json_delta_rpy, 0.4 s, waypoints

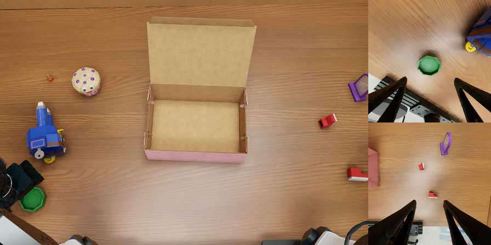R 237 -411 211, 31 0 -95, 1 -100 1, 50. L 157 424 73, -1 -2 -100, 71 -70 0, 85. Camera 23 42 902, 35 -1 -94, -3 -100 0

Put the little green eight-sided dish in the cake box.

{"right": {"position": {"x": 5.5, "y": -3.7, "z": 2.1}, "rotation": {"roll": 0.3, "pitch": -1.0, "yaw": -0.2}, "grip": 0.57}, "left": {"position": {"x": 0.4, "y": 2.0, "z": -2.4}, "rotation": {"roll": -0.3, "pitch": -0.4, "yaw": 0.0}, "grip": 0.98}}
